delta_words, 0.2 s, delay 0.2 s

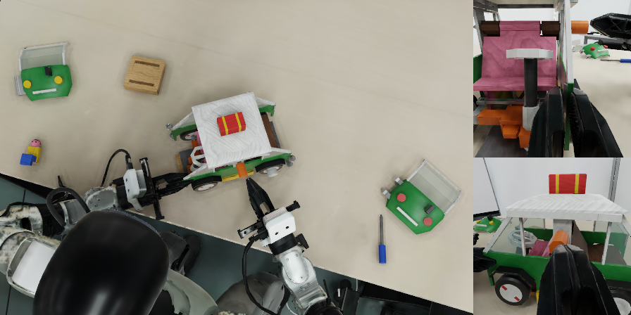R 23 806 204, -46 -13 88, 88 2 47, 0. L -96 850 225, 96 -11 26, 27 0 -96, 6. Camera 928, 0 95 30, 100 0 0

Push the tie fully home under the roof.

R left 2 down 4 near 3 tipnear 1 L right 0 tipaway 0 close 6
